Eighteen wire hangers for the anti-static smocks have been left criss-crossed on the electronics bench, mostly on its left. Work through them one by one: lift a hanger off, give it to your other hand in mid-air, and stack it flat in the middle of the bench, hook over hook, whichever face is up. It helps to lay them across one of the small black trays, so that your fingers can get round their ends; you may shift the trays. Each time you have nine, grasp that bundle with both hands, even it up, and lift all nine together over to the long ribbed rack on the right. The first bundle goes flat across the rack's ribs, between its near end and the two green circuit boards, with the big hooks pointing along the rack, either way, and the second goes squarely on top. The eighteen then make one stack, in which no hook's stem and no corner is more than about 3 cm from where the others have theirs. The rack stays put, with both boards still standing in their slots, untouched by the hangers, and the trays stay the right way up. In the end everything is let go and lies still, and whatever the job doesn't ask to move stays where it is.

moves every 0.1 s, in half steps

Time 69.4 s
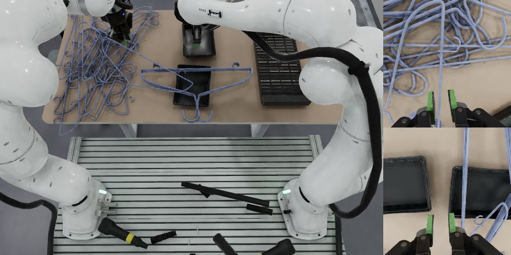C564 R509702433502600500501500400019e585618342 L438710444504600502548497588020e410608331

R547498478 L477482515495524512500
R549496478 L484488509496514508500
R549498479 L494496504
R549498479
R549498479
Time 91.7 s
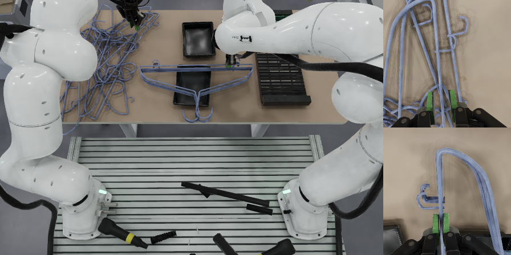C564 R539720420502600499501499400004e596607326 L441726476500600500584500446021e418630361

R502516498 L502538502
R500514500 L502530502
R498510502 L500522502
R498506502 L500518502
R500502502500500500515 L500510502
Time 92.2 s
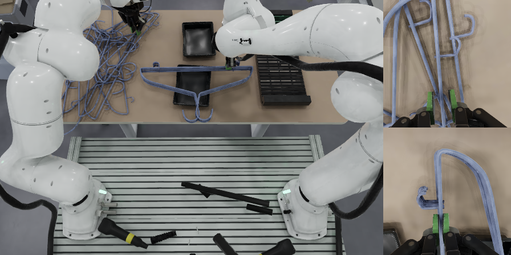C564 R540722420502600499501499400004e596608326 L441732476500600500584500446021e419632363

R500502502500500500516
R500502502500500500515 L502500502500500500480
R498502502500500500507 L502502502500500500480
R498480502 L502502502500500500482
R500458500 L500502500500500500492
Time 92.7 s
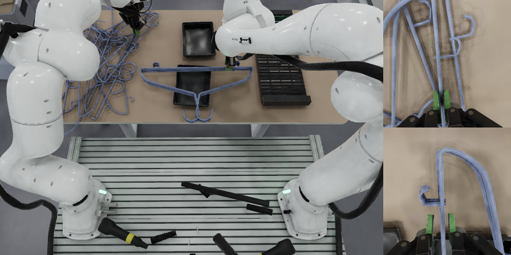C564 R539720421501600500501500400019e595608327 L442732477500600500584500446004e419632363

R484442505
R468444508
R451464517 L500482500
R449480519 L500460500
R449488523 L498436506500488500496
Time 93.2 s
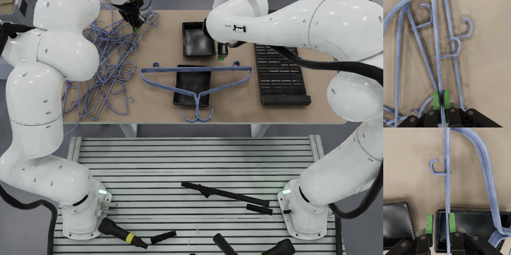C564 R530710424501600500501500400019e593609328 L442727477500600500585500447004e419631362

R449486523 L497428510498478500496
R451484521500500500500 L503452510498470500496
R449484521 L508472508500464500496
R449486521 L512490505502464500496
R449484523 L510488501502464500496
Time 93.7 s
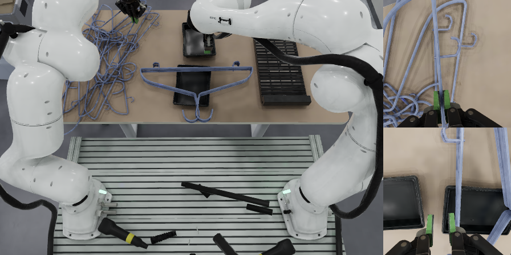C564 R516706430501600500502500400019e588614336 L443718479501600501597499474004e419631362

R449486523 L506490498500464500496
R449484521 L506492496500464500496
R447484521 L506492494500462500496
R449484521500502500500 L504492492502462500496
R449486523 L501492488502464500496
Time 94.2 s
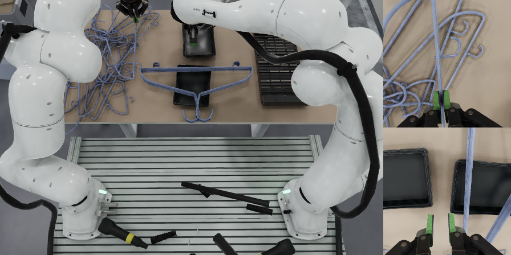C564 R503703435500600500501500400019e581620344 L444717478501600501600499509004e421630361

R449486521 L499492486502464500496
R469490514 L499494484500462500496
R492494504 L499494482500464500496
R506498500 L497494478502464500496
R504498498 L495492476502462500496
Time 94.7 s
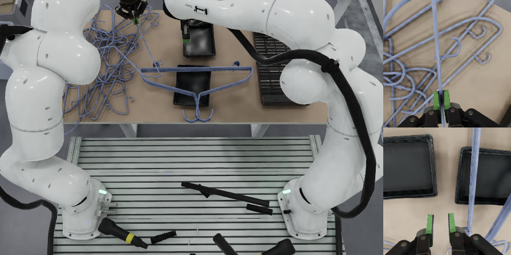C564 R498701438501600500501500400019e577625347 L444716474500600502591499542004e421626357

L495492472502464500496
L497494472502464500496
L496494468502462500496
L496494466502462500496
L496492464502464500496
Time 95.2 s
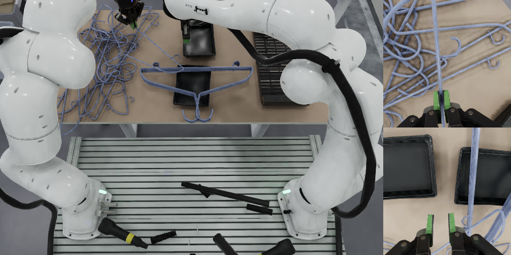C564 R498701438501600500501500400019e577625347 L443714467500600503571498570004e421620350

L496494462502464500496
L494494458502464500496
L496494456502464502496
L498494452502462502496
L500494452502462502496
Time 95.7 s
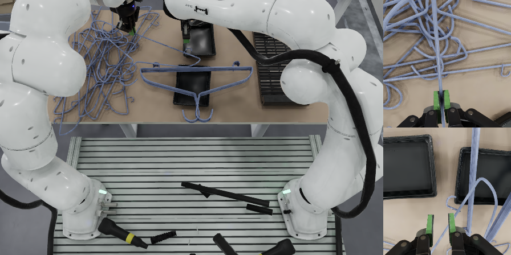C564 R498701438501600500501500400019e577625347 L442713456498600504543497590004e419614341

L497494450502464502496
L497492448502464502496
L501494450502466500496
L502494456502472500496
L500496464500478500496
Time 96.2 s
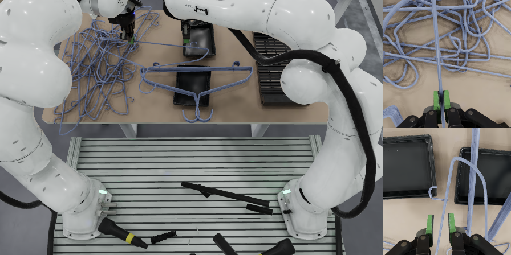C564 R498701438501600500501500400019e577625347 L443712445496600504514497599004e416609332

L501496480500488502496
L501498484500492502496
L501498484500490500496
L503496478500490500496
L501494482502490500496
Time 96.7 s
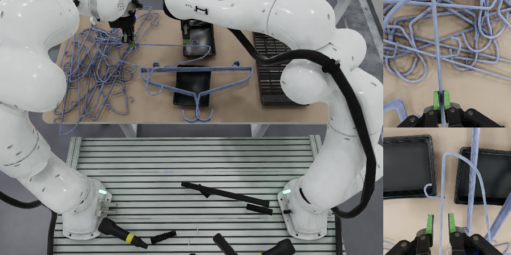C564 R498701438501600500501500400019e577625347 L444712440495600504505497600004e415608329

L503498484502492500496
L503500484500492500496
L501498484500492500496
L499496488
L500496492
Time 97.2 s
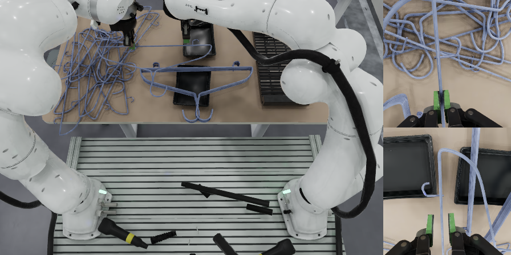C564 R498701438501600500501500400019e577625347 L444712437495600504500496600004e413607327

hold
hold
hold
R500518498
R500538498
R498544498
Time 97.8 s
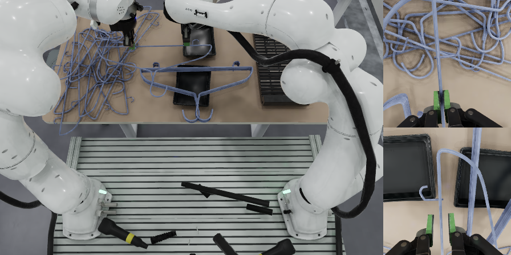C564 R498706437501600500501500400019e577625347 L444711437495600504499496600004e413607327

R498536502
R500522502
R500518502
R500510502
R500504502
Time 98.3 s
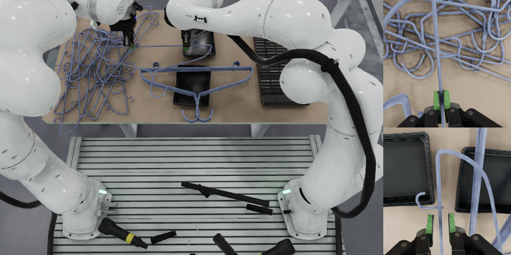C564 R498711437501600500501500400019e577625348 L444711437495600504499496600004e413607327

hold
hold
R500502502500502500480
R500502502500500500480
R498502502500500500482
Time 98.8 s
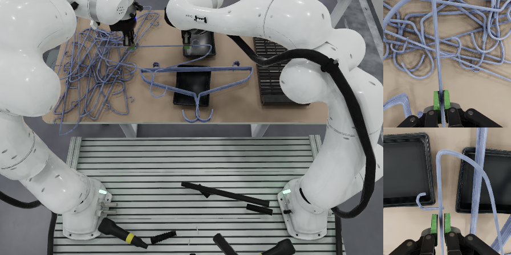C564 R498711437501600500501500400006e577625348 L444711437495600504499496600004e413606327

R498500500500500500492
L500500500500500500516
L500500500500500500516
L502470502500510500515
L502442504500520500506
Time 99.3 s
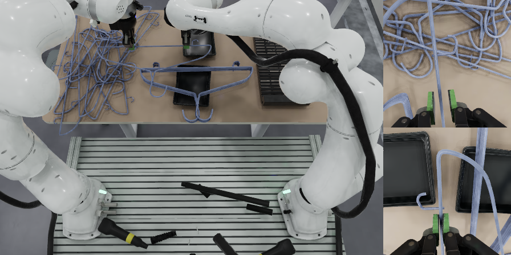C564 R498711437501600500500500400004e577625348 L445708438496600505504496600020e413606327

L503446514498530500500
L503476522498534500500
R522500491 L506502534498536500500
R543502484 L508500534498538498500
R559502477 L506498534498538498500
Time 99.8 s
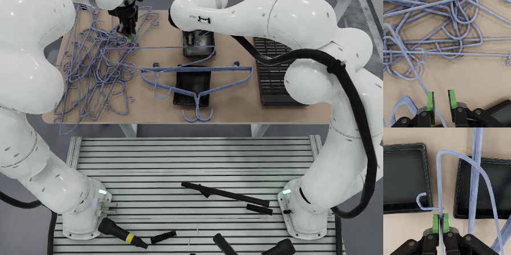C564 R504711435501600499500499400004e580622345 L446702444497600505537496593020e414608329

R557502475 L506502532498536498500
R553504475502498502495 L506506532498536500500
R553502477 L508506532496536500500
R553502475 L506510532496536500500
R553502475 L506512532498538498500
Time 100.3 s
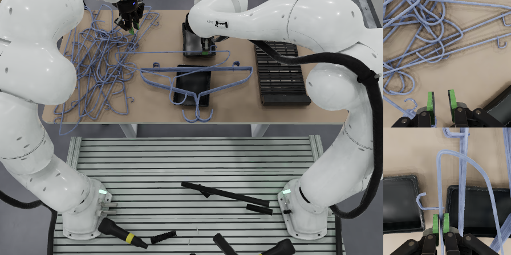C564 R517711430501600500501500400004e588614336 L447704451498600504566498575020e418611336

R553506477 L506516530498538498500
R553506477500500504496 L506516530498536498500
R553510477 L506518530498536500500
R553510475 L506516530498536500500
R551514475 L503514528498538498500
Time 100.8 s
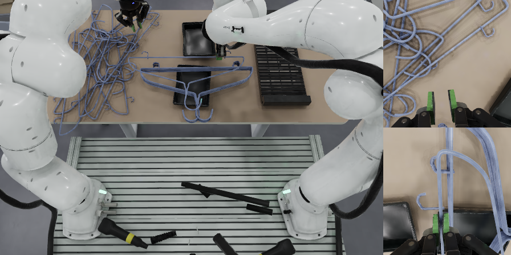C564 R531713424499600500500500400004e593609329 L448707459500600504587498548020e420615342

R549516478 L506516530498538498500
R529512487 L506518530498536500500
R510504496 L508518530496536500500
R496498498 L506516530496538500500
L504516530498538500500
